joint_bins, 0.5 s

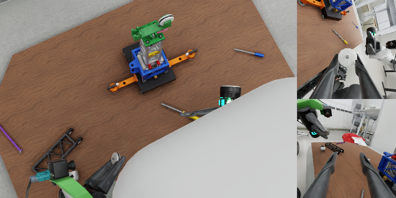R joints 3 -29 32 0 -3 21 -45, 180 -52 136, 45 87 20, 87 -48 15, 35. L joints 1 56 -37 -23 -89 -13 15, 181 101 135, 41 -85 -33, -33 -47 82, 23. Camera 151 45 817, 15 -8 -99, -45 -89 0

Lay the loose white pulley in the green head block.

113 142 142 146 113 125 114 230 116 112 120 135 121 122 139 0
